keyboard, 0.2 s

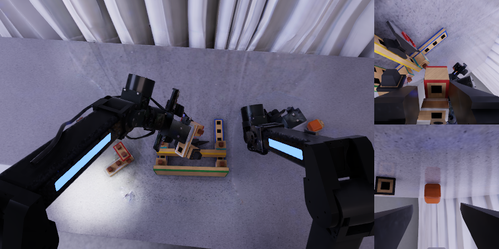R 330 655 281, 83 46 31, -35 1 94, 64. L -11 557 257, 72 68 15, 35 -54 77, 31. Camera 709, -2 91 42, 100 2 0

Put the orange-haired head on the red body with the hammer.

R> d4 f1 w1 i1 l1 L> x14
